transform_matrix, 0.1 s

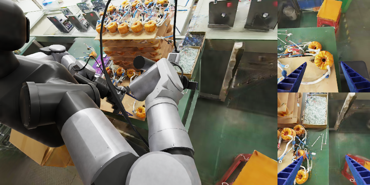R 292 -371 199, 58 2 -81, 3 -100 0, 103. L 150 -181 130, -1 -71 -70, -100 2 0, 84. Camera -40 -526 746, 36 47 -81, 39 -86 -33
right matrix: 0.811 0.034 0.585 0.292 0.026 -0.999 0.023 -0.371 0.585 -0.004 -0.811 0.199; gripper: 0.103
left matrix: -0.013 -1.000 -0.011 0.150 -0.704 0.017 -0.710 -0.181 0.710 -0.001 -0.704 0.130; gripper: 0.084

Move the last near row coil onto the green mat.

right matrix: 0.810 0.035 0.585 0.292 0.026 -0.999 0.023 -0.371 0.586 -0.003 -0.811 0.199
left matrix: -0.008 -1.000 -0.012 0.148 -0.706 0.014 -0.708 -0.188 0.708 0.003 -0.707 0.098; gripper: 0.085
